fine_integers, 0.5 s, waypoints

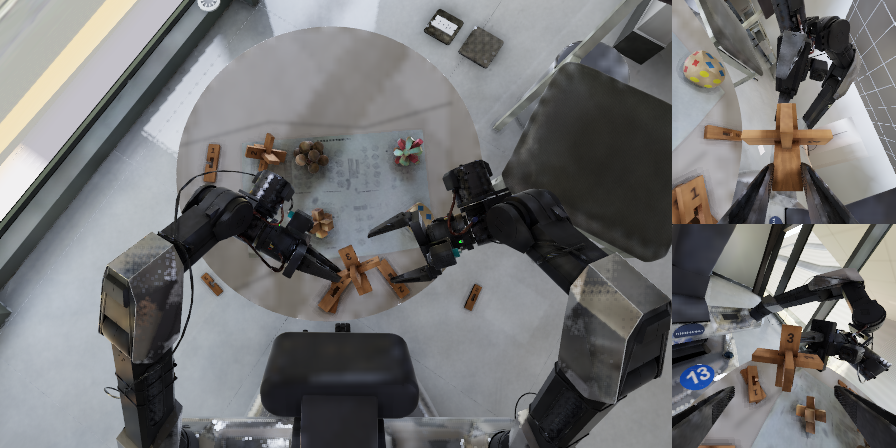R 332 -76 591, -28 88 -39, 77 45 45, 94. L 303 14 585, -48 -86 -17, -39 3 92, 25. Camera 302 0 1161, 15 2 -99, 0 -100 -2
33192,-7596,59118,-7910,-20140,-11098,9384,30250,1409,58528,15836,-7326,-1044,2484

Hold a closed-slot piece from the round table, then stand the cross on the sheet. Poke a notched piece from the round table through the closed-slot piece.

31259,-11154,56443,-15248,-17737,-11169,4577,34090,8117,59366,19537,-4681,-1022,0
